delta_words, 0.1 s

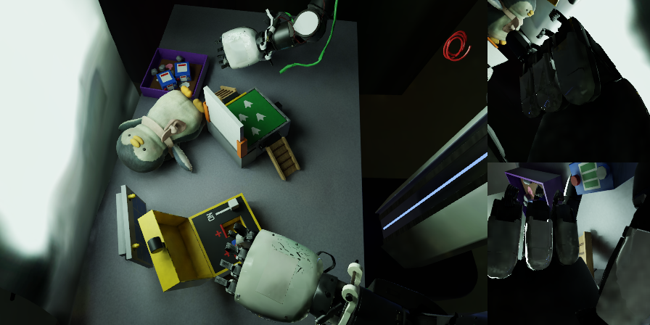R -1 643 668, -2 98 22, 99 -1 14, 54, tips 40 112 71, 44 33 77, 24 75 5, 38 73 -10, 51 70 -25. L 25 490 97, -6 67 74, -92 -32 21, 35, tips 34 -99 76, 37 -39 78, 22 -73 12, 37 -72 -1, 51 -71 -14. Camera 678, 0 89 46, 100 0 0

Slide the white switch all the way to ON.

R left 1 up 4 away 6 tipnear 7 tipright 1 open 6t500500500i500500500l500500500 L right 0 tipaway 0 open 6t500501500i500500500
